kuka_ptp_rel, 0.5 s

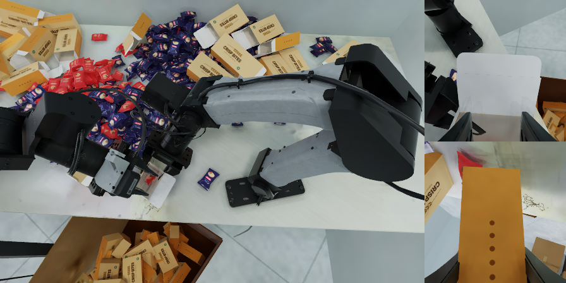R joints 52 71 37 -32 -42 86, 63 -133 93, -35 64 -68, -51 -74 -44, 41. L joints -79 113 89 -23 27 39, 24 -131 148, -33 -68 -66, -81 56 -17, 38. Camera -122 -235 599, 43 -8 -90, -18 -98 0

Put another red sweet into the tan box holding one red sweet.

R: GRIP(38.4)
L: PTP_REL {A1 2.91, A2 -0.39, A3 15.65, A4 -26.63, A5 -4.66, A6 9.63}
L: GRIP(37.2)
